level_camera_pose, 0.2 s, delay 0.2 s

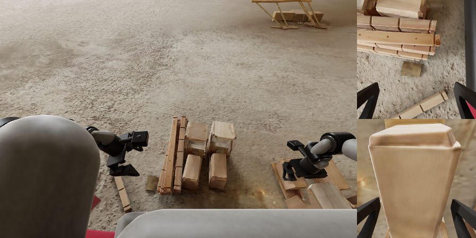R 458 650 321, 0 100 7, 100 0 10, 83. L -134 514 308, 52 85 3, 1 2 -100, 89. Base. Camera 740, 0 71 70, 100 0 0
R614662330500600507600500510083 L466629327552585503501502400089 B500500500

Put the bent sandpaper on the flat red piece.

R616647331500600504596499529074 L464651331551586502501501400089
